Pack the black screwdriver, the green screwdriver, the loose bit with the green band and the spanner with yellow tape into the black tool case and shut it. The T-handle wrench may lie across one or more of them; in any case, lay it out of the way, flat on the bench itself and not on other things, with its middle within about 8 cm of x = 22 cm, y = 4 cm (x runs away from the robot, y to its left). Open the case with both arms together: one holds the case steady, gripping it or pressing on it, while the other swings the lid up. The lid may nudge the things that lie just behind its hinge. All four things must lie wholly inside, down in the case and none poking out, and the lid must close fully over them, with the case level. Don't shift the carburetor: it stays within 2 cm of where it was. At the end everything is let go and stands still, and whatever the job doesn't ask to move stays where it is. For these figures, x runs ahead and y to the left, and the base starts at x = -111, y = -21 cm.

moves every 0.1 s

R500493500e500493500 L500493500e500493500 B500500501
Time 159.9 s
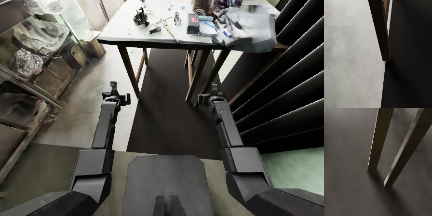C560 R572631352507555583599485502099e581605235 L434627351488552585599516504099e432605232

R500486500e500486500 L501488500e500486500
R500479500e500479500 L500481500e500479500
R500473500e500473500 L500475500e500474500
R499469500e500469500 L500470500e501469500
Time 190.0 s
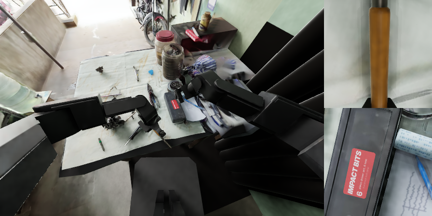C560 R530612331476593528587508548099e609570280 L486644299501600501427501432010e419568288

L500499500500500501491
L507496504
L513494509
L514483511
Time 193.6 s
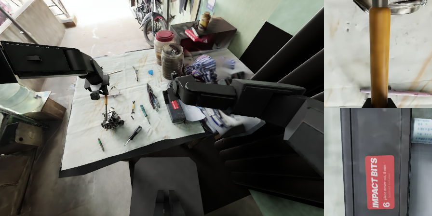C560 R520619330494597525597500525099e591561297 L426611333499600499403499476011e395513287

L472506500501499499490
L469508503502503500490
L457513500500502500490
L464510498e484513483
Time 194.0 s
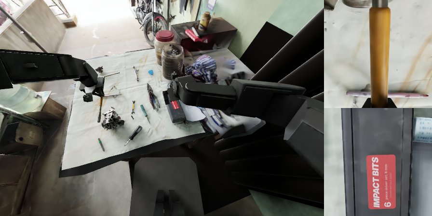C560 R520619329494597525597500525099e591561297 L417616334500600499401500483011e392516284

L466509498500498501490e484515483
L471511500502501498490
L461512502502502500490
L467505501
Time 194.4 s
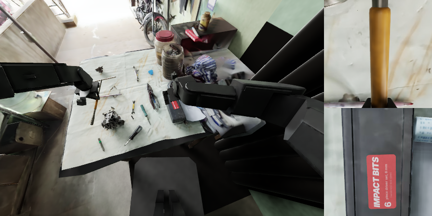C560 R520619329494597525597500525099e591561297 L408622334501600499401501488011e389521280

L465508499501499502490
L465512499501503500490e491511488
L457517496500501501490e491515488
L466509497501497500490
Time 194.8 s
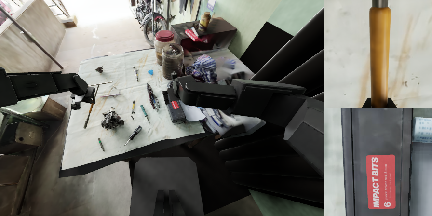C560 R520619330494597525597500525099e591561297 L400629332501600498400501495011e387526278

L473508502502497501490
L482512506503499500490
L483517502
L490516501
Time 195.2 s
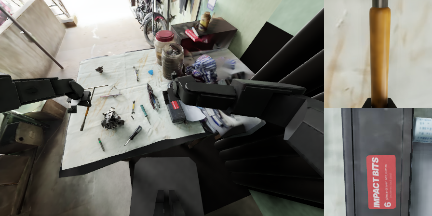C560 R520619330494597525597500525099e591561297 L390635330500600498400500493011e387530278

L499512505
L501510506
L500508504
L499502505
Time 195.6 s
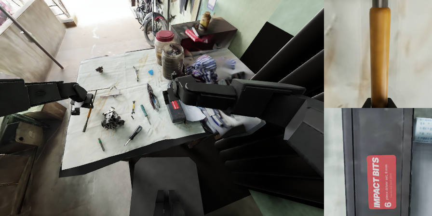C560 R520619330494597525597500525099e591561297 L390641331499600498400498494011e390534280

L500500505
L500501506
L501503505
L502503505
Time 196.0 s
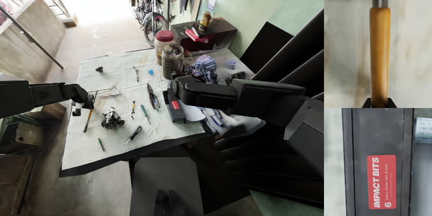C560 R520619330494597525597500525099e591561297 L390643331498600498400498494011e391536281

L501503505
L501500505
L502499503
L503499502
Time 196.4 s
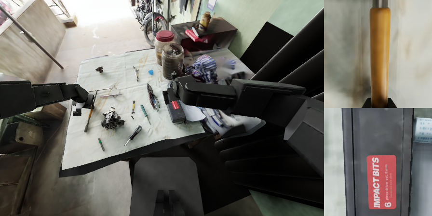C560 R520619330494597525597500525099e591561297 L389644332498600499400498493011e392537281

L503499502
L503499501
L503499502
L503499501
L502499501
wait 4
L500498497
L499496495
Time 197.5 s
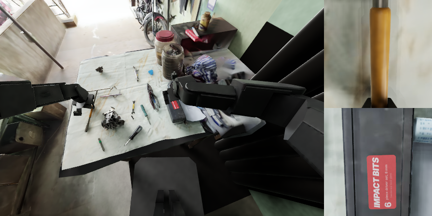C560 R520619330494597525597500525099e591561297 L390644332499600500400499493011e391537281

L496496493
L496497491
L496497489
L494497489
